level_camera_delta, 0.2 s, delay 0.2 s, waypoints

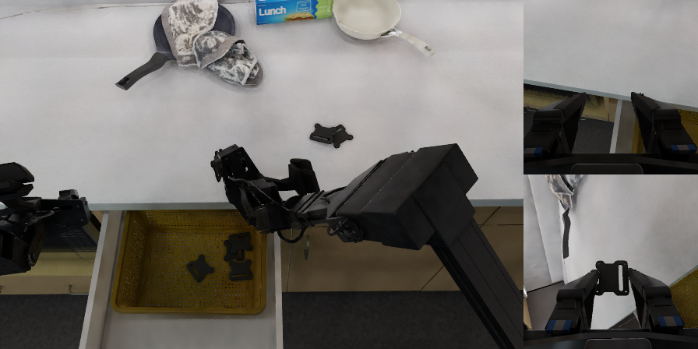R -90 776 467, -40 52 75, 29 85 -44, 39. L -378 732 379, -13 62 78, 98 0 17, 59. Camera 845, -2 87 50, 100 2 0

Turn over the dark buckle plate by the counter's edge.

R502506498474533546489 L501500500500500500501
